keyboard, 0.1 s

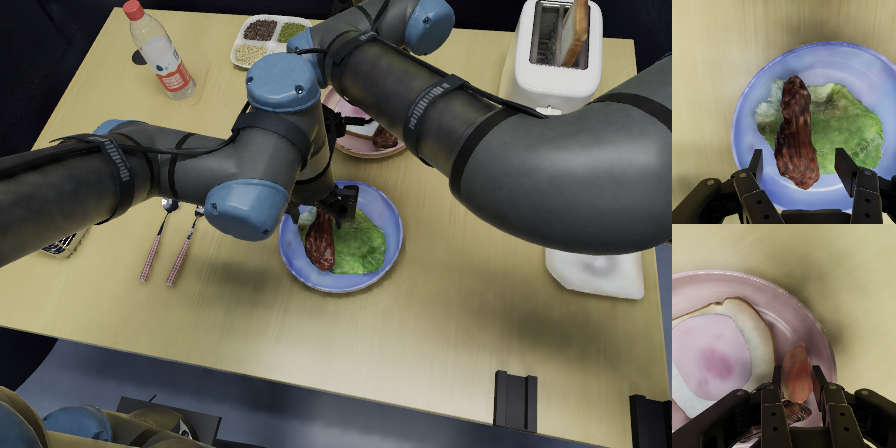R 38 709 667, 10 99 10, 68 -14 72, 29. L -93 674 356, 0 100 0, 99 0 -17, 66. Camera 750, -8 89 46, 100 9 0

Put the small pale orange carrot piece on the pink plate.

R> f1 x18 L> x1
